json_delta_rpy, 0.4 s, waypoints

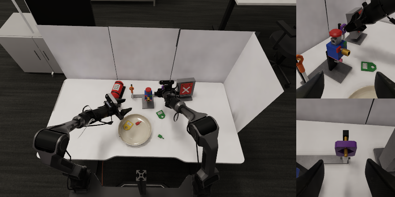R 499 -120 152, 77 9 -63, 10 -99 -2, 51. L 349 99 200, 57 -75 -34, -79 -61 0, 62. Camera -153 -35 1028, 55 2 -83, 5 -100 1

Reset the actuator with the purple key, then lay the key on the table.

{"right": {"position": {"x": 41.5, "y": 2.1, "z": -25.7}, "rotation": {"roll": -0.9, "pitch": -0.5, "yaw": -1.0}, "grip": 0.50}, "left": {"position": {"x": 0.0, "y": 0.3, "z": -0.1}}}
